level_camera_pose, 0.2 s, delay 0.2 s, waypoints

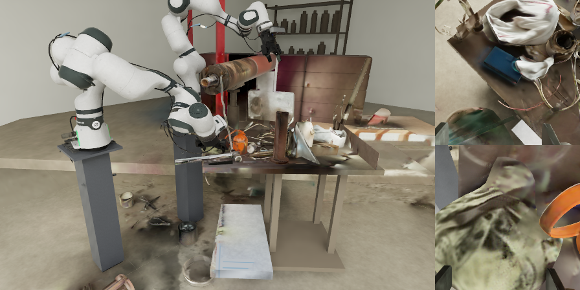R -14 494 1263, 17 71 68, 97 1 -25, 89. L 333 119 1702, 31 88 -35, -73 -1 -68, 89. Camera 505, 0 35 94, 100 0 0
R497624566517571568597501475089 L583530675531588465427499432089

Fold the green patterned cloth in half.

R498624567516571568597500477089
